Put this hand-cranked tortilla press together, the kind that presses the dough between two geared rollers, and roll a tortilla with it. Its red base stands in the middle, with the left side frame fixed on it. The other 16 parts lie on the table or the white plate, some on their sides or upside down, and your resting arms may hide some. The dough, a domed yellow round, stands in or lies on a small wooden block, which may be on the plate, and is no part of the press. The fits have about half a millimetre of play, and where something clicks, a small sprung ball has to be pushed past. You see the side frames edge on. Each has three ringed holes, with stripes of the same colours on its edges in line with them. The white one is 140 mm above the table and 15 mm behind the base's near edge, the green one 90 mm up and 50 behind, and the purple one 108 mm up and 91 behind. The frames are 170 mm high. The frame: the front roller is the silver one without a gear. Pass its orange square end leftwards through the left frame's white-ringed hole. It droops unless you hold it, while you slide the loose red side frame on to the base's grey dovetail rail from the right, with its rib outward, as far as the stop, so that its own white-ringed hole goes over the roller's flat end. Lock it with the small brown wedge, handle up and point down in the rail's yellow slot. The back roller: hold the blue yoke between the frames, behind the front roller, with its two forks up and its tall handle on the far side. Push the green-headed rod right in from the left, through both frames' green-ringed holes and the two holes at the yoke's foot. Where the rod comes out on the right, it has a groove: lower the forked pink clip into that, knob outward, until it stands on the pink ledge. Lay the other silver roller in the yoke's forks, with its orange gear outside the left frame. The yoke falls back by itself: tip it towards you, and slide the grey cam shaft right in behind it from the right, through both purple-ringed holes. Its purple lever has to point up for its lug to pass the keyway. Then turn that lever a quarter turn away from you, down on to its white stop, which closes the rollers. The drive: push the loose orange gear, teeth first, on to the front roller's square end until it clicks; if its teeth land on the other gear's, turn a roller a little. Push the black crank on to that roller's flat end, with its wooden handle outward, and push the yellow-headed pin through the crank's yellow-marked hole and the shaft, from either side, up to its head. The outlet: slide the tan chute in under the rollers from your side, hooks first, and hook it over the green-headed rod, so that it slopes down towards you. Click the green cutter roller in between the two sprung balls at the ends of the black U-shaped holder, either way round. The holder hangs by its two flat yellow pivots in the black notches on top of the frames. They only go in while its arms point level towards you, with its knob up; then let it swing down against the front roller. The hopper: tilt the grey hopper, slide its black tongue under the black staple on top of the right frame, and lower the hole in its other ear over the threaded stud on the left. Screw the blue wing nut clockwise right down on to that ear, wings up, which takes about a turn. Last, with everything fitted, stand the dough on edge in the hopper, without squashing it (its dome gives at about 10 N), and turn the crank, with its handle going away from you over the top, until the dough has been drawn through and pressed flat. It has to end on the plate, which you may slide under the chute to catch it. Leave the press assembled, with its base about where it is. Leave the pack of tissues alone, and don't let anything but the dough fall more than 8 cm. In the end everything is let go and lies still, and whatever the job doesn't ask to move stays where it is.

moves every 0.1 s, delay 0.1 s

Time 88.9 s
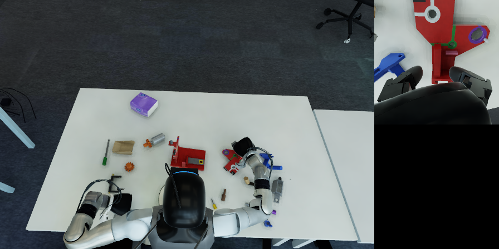C556 R572743378531591527432501573042e572715306 L433754311474597504594526478036e418695278

L502467502
L503464504
L502476503
L502487502
L502496501
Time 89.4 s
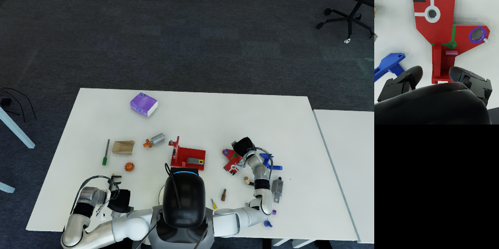C556 R572743378531591527432501573042e572715306 L433743312474596505594526477036e418692276

L502498500
L502499500
hold
hold
hold
hold
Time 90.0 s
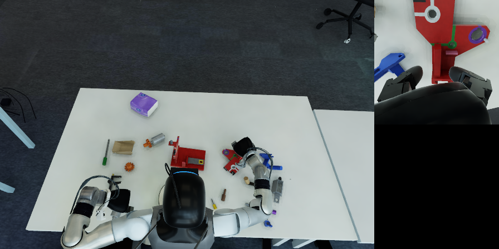C556 R572743378531591527432501573042e572715306 L433743312474597505594526477036e418692276

hold
hold
hold
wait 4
L512498508506503498490
L524495516512506495490
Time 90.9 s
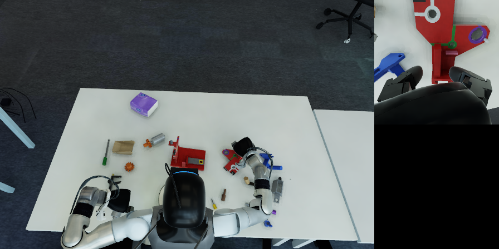C556 R572743378531591527432501573042e572715306 L434743312475597506594526478036e418692277

L525495516512506495490
L527496516512506496490
L530497518513506496490
L530496518513506496490
L531496518513505498490
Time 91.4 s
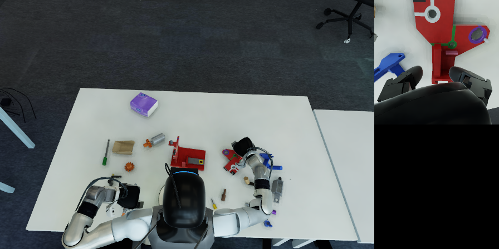C556 R572743378531591527432501573042e572715306 L447740321482594530593526473036e418693280

L533496519513505499490
L533496519513505499490
L533496518513504500490
L534496519514504501490
L532496517512504501490
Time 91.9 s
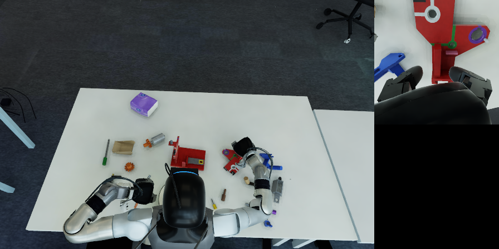C556 R572743378531591527432501573042e572715306 L460738330484585550590534471036e418690288

L531496518512503502490
L531497518513501502490e501536533
L531494520514501500490e494574522
L536475538526502498490e485609511
L540466552534508505490e501607528
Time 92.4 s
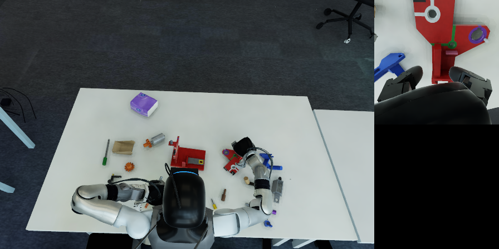C556 R572743378531591527432501573042e572715306 L470742330481583553587540470036e423681305

L536468546531507505490e506602531
L535467546531505506490e518594538
L529477538526502510490e528588544
L527497521513500511490e528598543
L536500523514499515490e543604556
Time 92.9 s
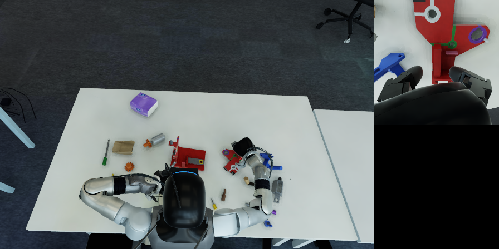C556 R572743378531591527432501573042e572715306 L480733343487561578583550474036e426686311

L549496531520500520490e559604568
L547499529517497519490e559605568
L555503530516493523490e573606577
L565501537522494528490e588603585
L564506533517491527490e587605585
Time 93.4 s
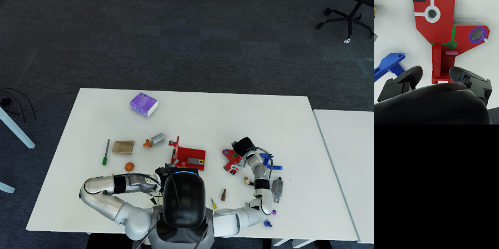C556 R572743378531591527432501573042e572715306 L483727347498543590578557474036e426684312

L570513533515487530490e599605590
L570512533515486529490e599605590
L570516530510483527490e599606590
L568523525503477524490e598609590
L568522525502476523490e598609590
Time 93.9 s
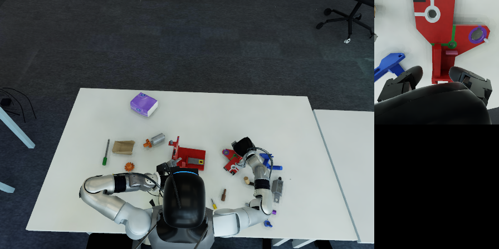C556 R572743378531591527432501573042e572715306 L484724349505532595573564475036e426683312

L568522524502476522490e598609590
L569523524502476522490e598609590
L569523523501476522490e598609591
L568523523501475522490e598609590
L569524523501476522490e598609591
L568524523501476522490e598609591
L568524523501476522490e598609591
L568524523501476522490e598609591
L568524523501476522490e598609591
L500500500500500500490
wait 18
L500503497496498499490
L500503497496497499490
L500502498497498499490e498506499
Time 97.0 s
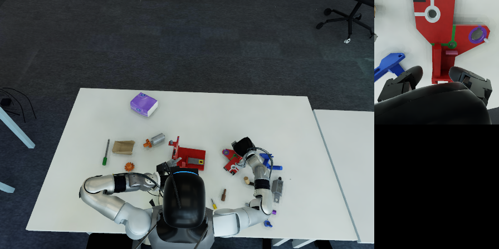C556 R572743378531591527432501573042e572715306 L484725349503533594574563476036e426683312

hold
hold
L501498500
hold
hold
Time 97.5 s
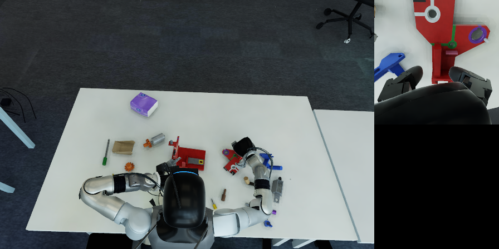C556 R572743378531591527432501573042e572715306 L483725349502533594574563476036e426684311

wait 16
L501498500501508501490
L501496500503515503490
L498491501506520505490
L496487501507521506490
L492481498507522506490
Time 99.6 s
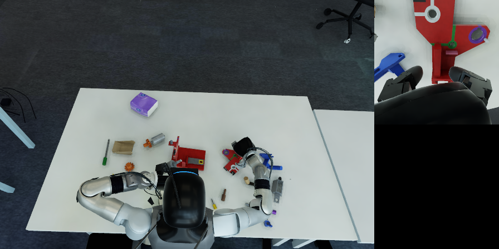C556 R572743378531591527432501573041e572715306 L483723348520531593565567463036e424682307

L491476496508522506490
L487470494509522506490
L486469492506520507490
L486488493501511505490
L489507496497505502490
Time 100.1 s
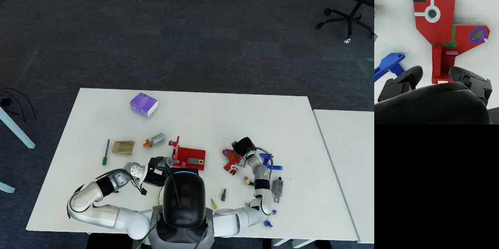C556 R572743378531591527432501573041e572715306 L479707346546520586546578457036e421679298

L489494495498506503490
L490493496498504502490
L491500499497501502490
L497505501497500502490
L498502502
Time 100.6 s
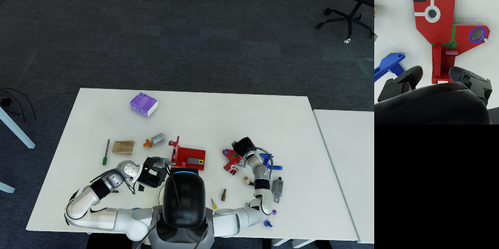C556 R572743378531591527432501573041e572715306 L477705345551522583543578453036e420680295

L498501502
L498501503
L498501503
L498501503
L499501502
